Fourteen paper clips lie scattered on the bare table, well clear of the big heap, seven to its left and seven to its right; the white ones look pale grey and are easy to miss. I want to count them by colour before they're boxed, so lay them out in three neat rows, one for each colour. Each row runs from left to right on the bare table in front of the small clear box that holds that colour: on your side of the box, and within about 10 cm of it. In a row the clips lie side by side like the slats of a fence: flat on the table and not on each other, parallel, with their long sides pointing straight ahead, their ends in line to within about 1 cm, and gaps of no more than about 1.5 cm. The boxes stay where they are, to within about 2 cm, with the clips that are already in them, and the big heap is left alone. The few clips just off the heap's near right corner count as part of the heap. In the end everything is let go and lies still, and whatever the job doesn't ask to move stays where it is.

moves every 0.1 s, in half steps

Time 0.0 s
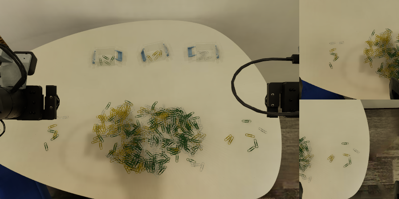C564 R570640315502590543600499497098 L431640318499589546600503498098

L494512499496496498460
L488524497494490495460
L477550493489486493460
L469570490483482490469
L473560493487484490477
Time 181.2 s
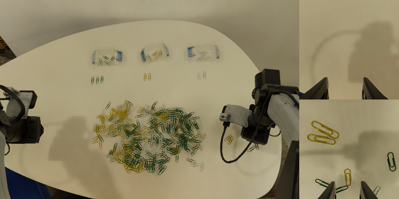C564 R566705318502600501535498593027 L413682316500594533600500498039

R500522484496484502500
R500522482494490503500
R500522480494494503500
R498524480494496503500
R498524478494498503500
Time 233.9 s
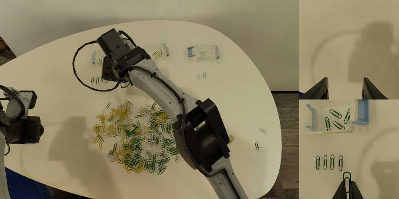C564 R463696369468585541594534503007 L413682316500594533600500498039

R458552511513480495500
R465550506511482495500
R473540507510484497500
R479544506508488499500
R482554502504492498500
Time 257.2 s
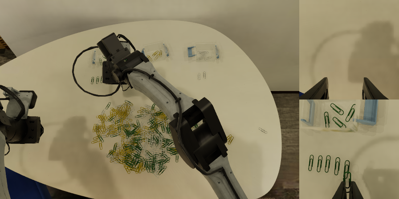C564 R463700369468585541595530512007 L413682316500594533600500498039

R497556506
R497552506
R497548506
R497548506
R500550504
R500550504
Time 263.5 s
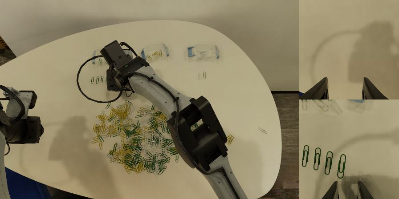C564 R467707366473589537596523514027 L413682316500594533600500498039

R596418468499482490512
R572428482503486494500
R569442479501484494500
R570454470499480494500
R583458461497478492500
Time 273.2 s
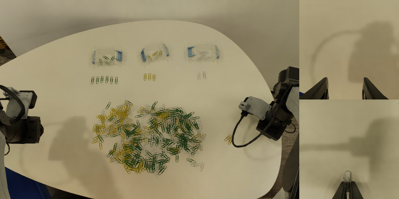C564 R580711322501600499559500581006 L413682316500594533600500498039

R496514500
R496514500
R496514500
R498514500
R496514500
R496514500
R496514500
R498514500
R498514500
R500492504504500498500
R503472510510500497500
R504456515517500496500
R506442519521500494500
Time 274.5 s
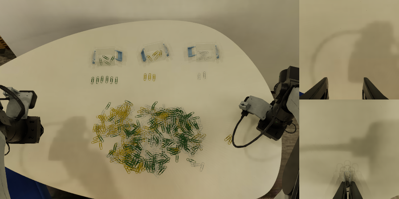C564 R580708323501600502559498581006 L413682316500594533600500498039

R504440519519500494500
R501448512513498495500
R499466508506498499500
R501474508
R503476512506500499500
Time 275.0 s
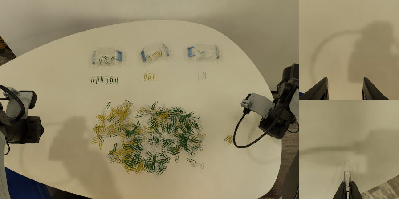C564 R580704322502600505559494581006 L413682316500594533600500498039

R504476517506500497500
R504476519508500497500
R504476519508500497500
R506476521508500497500
R506476521508500497500
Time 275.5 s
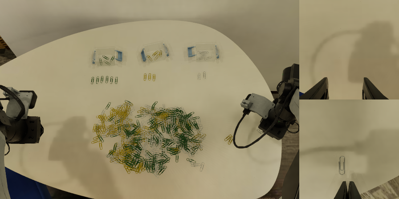C564 R579704322502600505559495581004 L413682316500594533600500498039

R506476521508500497500
R504476521508500497500
R504476521508500497500
R504480517508500497500
R505482513506500497500
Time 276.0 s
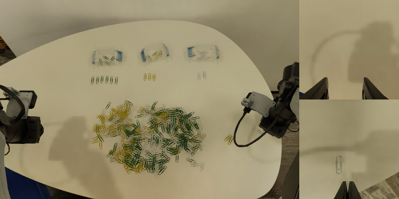C564 R580703323502600506559494581004 L413682316500594533600500498039

R505484513506500497500
R505484513506500497500
R505484513506500497500
R505482513506500497500
R505482513506500497500
R505484511506500497500
R505486509
R503488508
R503488508
R503488508
R503488508
R503488508
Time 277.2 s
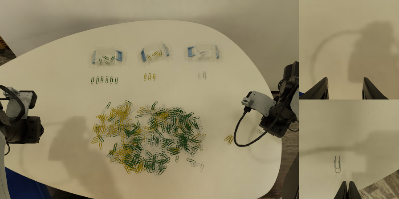C564 R580702323503600507559493581004 L413682316500594533600500498039

R496496502494504501524
R489504493481508506524
R487514490481506506513
R484530482481504504500
R484540478485504504500
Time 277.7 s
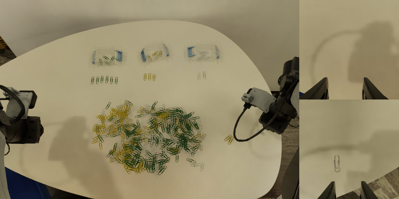C564 R579700324502600504560496580027 L413682316500594533600500498039

R488540481488502503500
R492546481488502503500
R493546487490502503500
R493548491492502501500
R495546491494502501500
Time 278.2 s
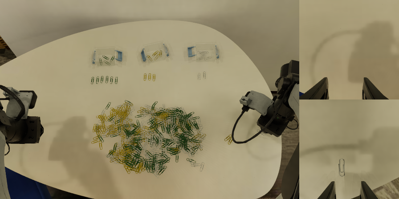C564 R579704323501600502560498580027 L413682316500594533600500498039

R495546491494502501500
R495544493494502501500
R495544493494502501500
R495544491494502501500
R495542491492502501500
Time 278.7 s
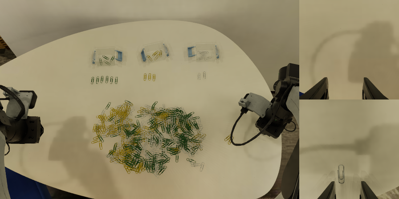C564 R578707323501600502561497579027 L413682316500594533600500498039

R495540491492502501500
R495536491492502501500
R495532489494500501500
R493530489494500501500
R493530487492500501500
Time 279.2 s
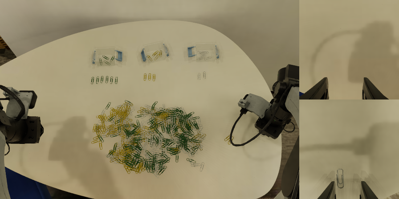C564 R579708323501600502561498579027 L413682316500594533600500498039

R495528489492500501500
R495526489492500501500
R495526489492500501500
R495526489492500501500
R495526489492500501500
R495526489492500501500
R495524489494500501500
R497516492
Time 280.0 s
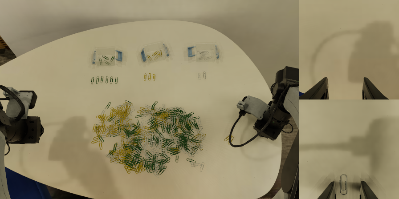C564 R578711322501600500561500580027 L413682316500594533600500498039

R498508496
R498508496
R498506496498502500484
R498506498500500500484
R498506496498500500487
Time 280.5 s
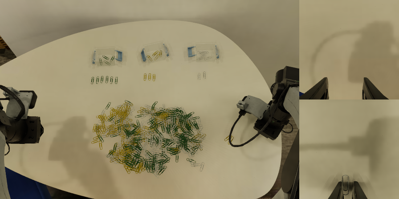C564 R578711323501600500561499579011 L413682316500594533600500498039

R499506494498500500495
R498506496
R498506496
R498506496
R498506496
R499506494
R498506496
R498506496
R498506496
R498506496
R498506496
R498506496
R499506494
R500488502504500498500
R503472508510500497500
R505456513517500496500
R504440519521500494500
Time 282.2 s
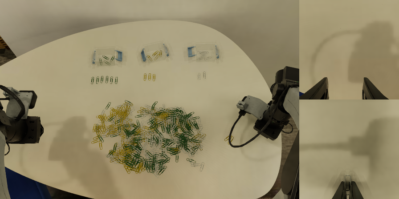C564 R578709323502600502561498580007 L413682316500594533600500498039

R506434519521500494500
R504436517517500496500
R503452510510500497500
R503462508506500499500
R505464511506500499500
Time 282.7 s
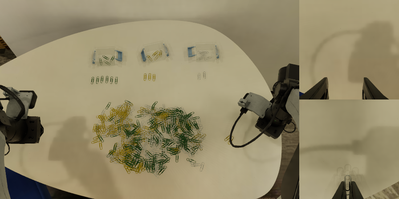C564 R578705323503600506560494579007 L413682316500594533600500498039

R505464513508500497500
R504466515508500497500
R505466513508500497500
R505466513508500497500
R505468513508500497500
R507466513508500497500
R507466513508500497500
R507466513508500497500
R507466513508500497500
R506466515508500497500
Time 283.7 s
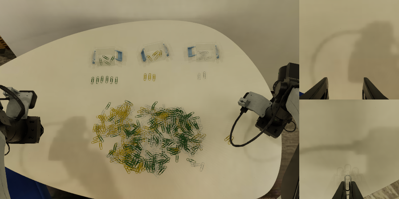C564 R578704324503600506560493580007 L413682316500594533600500498039

R505470513508500497500
R503480506506500499500
R502490502
R502492500
R502492500
R502492502
R502492502
R502492502
R502492502
R502492502
R502492502
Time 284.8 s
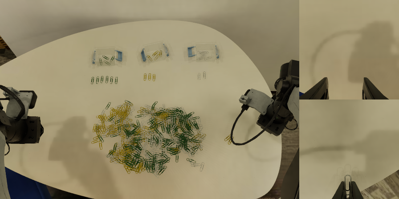C564 R578702325504600508560491579007 L413682316500594533600500498039

R502492502
R502494502
R502496502
R497488506502510502500
R493478511502520502500
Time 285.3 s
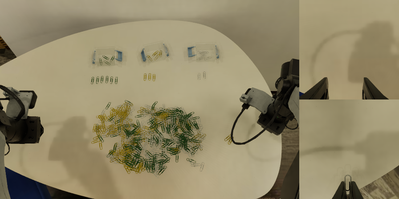C564 R579700325504599509561490578007 L413682316500594533600500498039

R476470532504532504500
R458468550503538506500
R457478545501536508500
R454500547495536509500
R451522547491538511500
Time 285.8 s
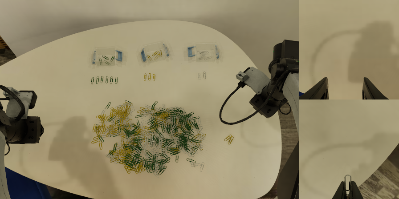C564 R573691336504599515574487565007 L413682316500594533600500498039

R441528558491538511500
R453526543493532509500
R457524545495532508500
R456524549495534508500
R447526564495536509500
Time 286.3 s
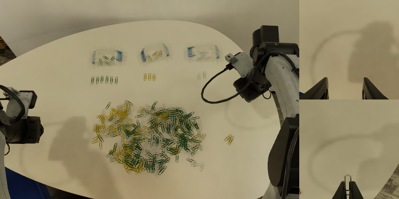C564 R563691347502599515585490551007 L413682316500594533600500498039

R456528549495530508500
R457530545495532508500
R454530547493534507500
R444528566495536509500
R456532551495528508500
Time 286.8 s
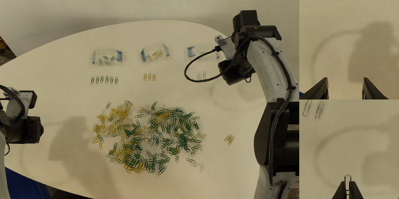C564 R554691360501598517593493536007 L413682316500594533600500498039

R457538545493530507500
R455544543491534507500
R447548560493536509500
R457548543493528507500
R467560526491532507500
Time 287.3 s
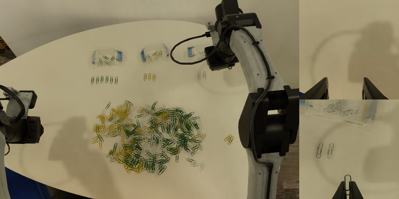C564 R546693371499598519598497520007 L413682316500594533600500498039

R478566516489536507500
R477570522493536507500
R482574518493532507500
R487570511495526506500
R491560511498520504500
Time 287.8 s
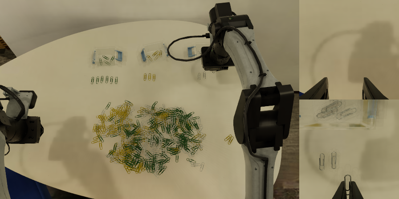C564 R544698372499599516600500503007 L413682316500594533600500498039

R493560507498514504500
R493562505496508502500
R494562503496504502500
R494562503
R494564501
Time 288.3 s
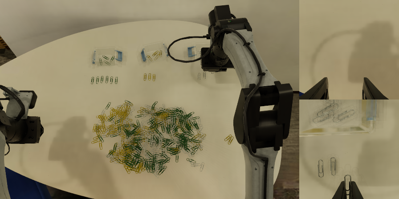C564 R544701373499599517600501498007 L413682316500594533600500498039

R494562501
R494558501
R494554501
R494552499494502499500
R494550499494502499500
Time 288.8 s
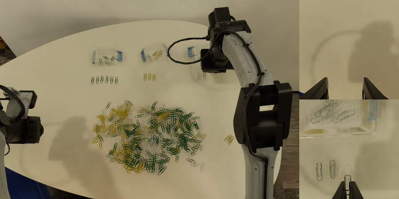C564 R544703373499599517600501498007 L413682316500594533600500498039

R494550499494502499500
R494550499494502499500
R494550499494500499500
R494550499494500499500
R494550499494500499500
R494550499494500499500
R494550499494500499500
R494550499494500499500
R494546497494500499500
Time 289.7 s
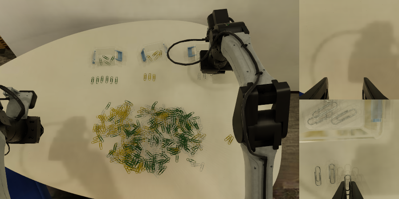C564 R543706373499599516600501498007 L413682316500594533600500498039

R496530496
R498510500
R500498504
R500496502
R500496502
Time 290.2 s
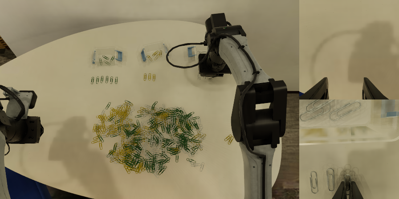C564 R543709373499599514600501498007 L413682316500594533600500498039

hold
hold
R500496500
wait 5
R500500500500500500506
R500502500500500500506
hold
R500504500
R500482500
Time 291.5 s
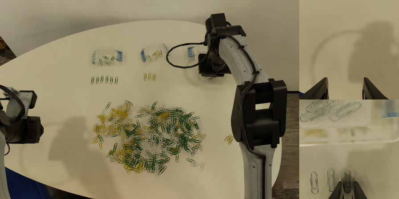C564 R543709373499599514600501498012 L413682316500594533600500498039

R500458500
R504440484498510502500
R505424470498518504500
R511434439494528503510
R515430417493534505510
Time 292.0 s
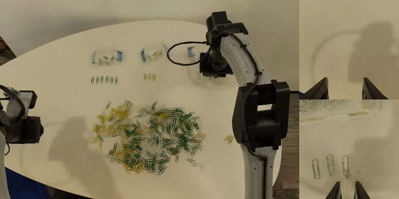C564 R543705368500599511599502490019 L413682316500594533600500498039

R517432419498534504505
R517444421500536504500
R519460424500538504500
R520470426500536504500
R520472430502538504500
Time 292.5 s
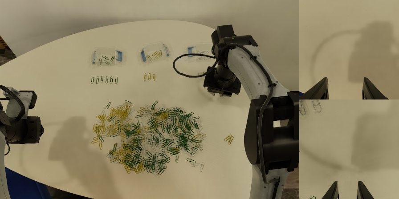C564 R545701349500600503595501470022 L413682316500594533600500498039

R520470432504538502500
R517468436504536502500
R520470432502538502500
R522472430502540502500
R522476430502538502500
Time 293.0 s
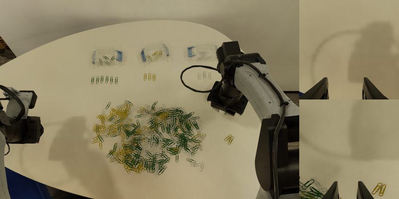C564 R548699334500600500587500451022 L413682316500594533600500498039

R524484428500540502500
R522490432502540500500
R521494438500538500500
R517502452502540500500
R513508469504540500500
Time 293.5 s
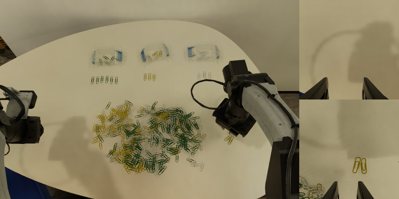C564 R550701320500600496574498433022 L413682316500594533600500498039

R513512477504538500500
R509510489504528500500
R508506501506520501500
R507504507508512501500
R508500505506508501500
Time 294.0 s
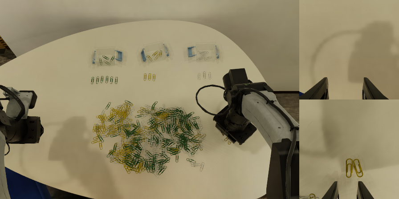C564 R550706317500600496565498424022 L413682316500594533600500498039

R510502503504506500500
R510502503
R510504501
R508506499
R508508497
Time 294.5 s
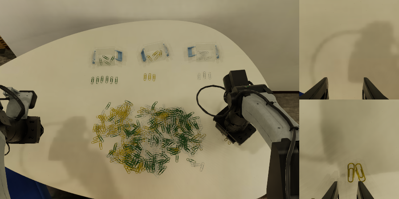C564 R551707318499600498564499423022 L413682316500594533600500498039

R508506497
R508504497
R508500497
R508500497
R509500495
R509500495
R509500495
R509500495
R509500495
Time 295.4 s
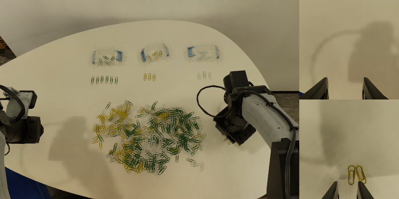C564 R551707318499600499564500423022 L413682316500594533600500498039

R507500495
R505500494
R503500494
R503500494
R503500494
R501500494
R500500496
R500500496
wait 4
R500506498
R502512498
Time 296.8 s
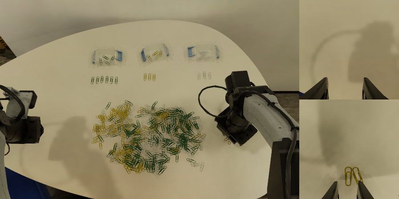C564 R552708317499600498563499422022 L413682316500594533600500498039

R502512500
R502514502
R501514508
R501516510
R501516512
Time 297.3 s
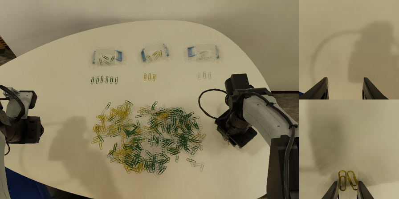C564 R552710316499600496563497422022 L413682316500594533600500498039

R501512512
R501508512
R501508512
R501506512
R501506512
R501506512
R501508512
R501506512
R499506510504500500540
R499508506502500500540
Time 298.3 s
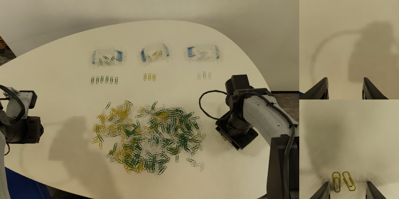C564 R553710315501600494562494422049 L413682316500594533600500498039

R495508511504498500525
R492510517508498501500
R492510519508498503500
R492510519508498503500
R492510519508498503500
R492510521508498503500
R492510519508498503500
R492510519508498503500
R492492521508498503500
R492474521508498503500
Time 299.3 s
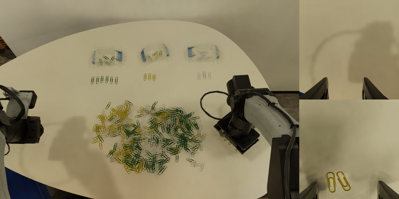C564 R554710314501600493562493422063 L413682316500594533600500498039

R481470522510498503500
R473466525512498501500
R475472521512498501460
R482476520510498501460
R490484519510500501476
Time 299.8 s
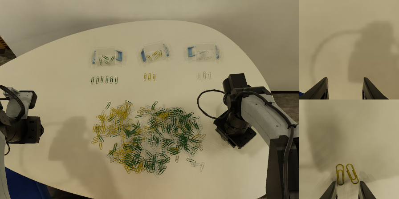C564 R551709315500600493562495422024 L413682316500594533600500498039

R492490519510500501500
R492496519510500501500
R492502519510498501500
R492502519510498501500
R492506515508498501500
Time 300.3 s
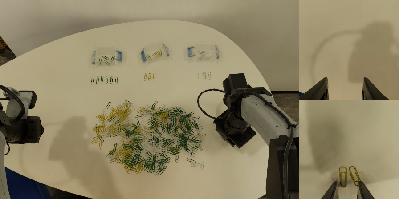C564 R551710316500600495562496421022 L413682316500594533600500498039

R492510513508498501500
R493512511506498501500
R493512511
R492508513
R492506513
R492508513
R493508511
R492506513
R492506513
R492508513
R492508513
R493506511
R492506513
R492508513
R492478513
R493450511
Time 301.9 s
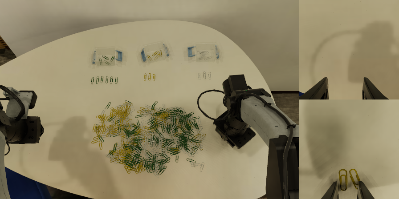C564 R551710316500600495562496421022 L413682316500594533600500498039

R493440509506490501500
R495434509508482501500
R500444498508468501500
R506456487506458501500
R508472485506450501500
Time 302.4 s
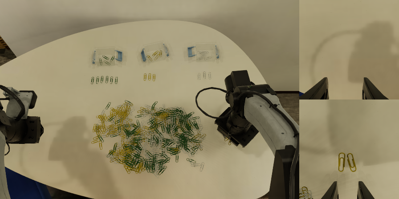C564 R551703314500600496571497430022 L413682316500594533600500498039

R508486485506446501500
R507504489504458500500
R504510496504472500500
R501510508508482501500
R500504516510490501500
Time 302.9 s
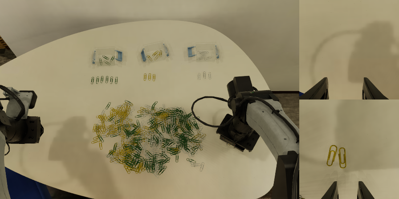C564 R552705311500600494583496444022 L413682316500594533600500498039

R500504518510494501500
R498506518510496501500
R498508514508496501500
R498510514506496501500
R498510516506496501500
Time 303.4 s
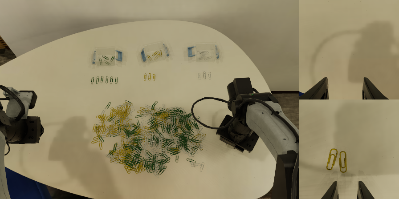C564 R552706311500600496583497445022 L413682316500594533600500498039

R498508514506496501500
R499506512506496501500
R499502512506496501500
R499500512506496501500
R499500512506496501500
